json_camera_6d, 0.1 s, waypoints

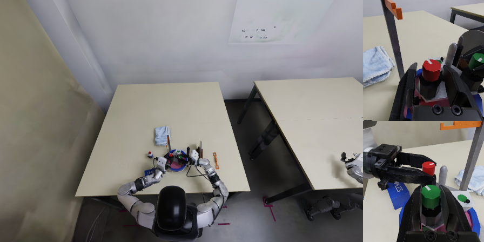R -13 242 957, -95 -19 24, 30 -74 60, 22. L -70 229 968, 46 -62 63, 88 41 -24, 35. Camera 1072, -2 -62 -79
{"right": {"position": [-0.013, 0.242, 0.957], "rotation": [-0.059, -0.641, -0.766, 0.298, -0.743, 0.599], "gripper": 0.022}, "left": {"position": [-0.070, 0.229, 0.968], "rotation": [0.110, -0.665, -0.739, 0.881, 0.409, -0.237], "gripper": 0.035}}

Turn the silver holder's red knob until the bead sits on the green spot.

{"right": {"position": [-0.013, 0.242, 0.957], "rotation": [-0.056, -0.640, -0.767, 0.297, -0.744, 0.599], "gripper": 0.000}, "left": {"position": [-0.070, 0.228, 0.967], "rotation": [0.120, -0.657, -0.744, 0.650, 0.618, -0.441], "gripper": 0.036}}
